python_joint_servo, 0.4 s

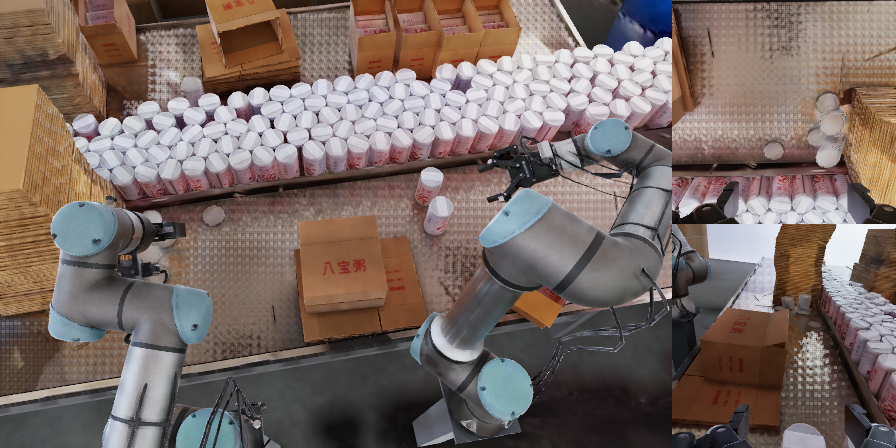R joints 40 -76 93 -55 -52 18, 467 -396 260, 6 87 -48, 99 0 11, 78. L joints 72 -125 113 -102 -82 -15, 372 360 404, 43 0 -90, 2 100 1, 87. Camera -116 70 1254, 47 -8 -88, -16 -99 0
right.servo_j([0.704, -1.321, 1.626, -0.961, -0.916, 0.319])
right.gripper.move(0.078)
left.servo_j([1.251, -2.190, 1.971, -1.779, -1.439, -0.264])
left.gripper.move(0.087)

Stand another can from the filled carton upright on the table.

right.servo_j([0.618, -1.686, 1.810, -1.309, -1.196, 0.156])
right.gripper.move(0.079)
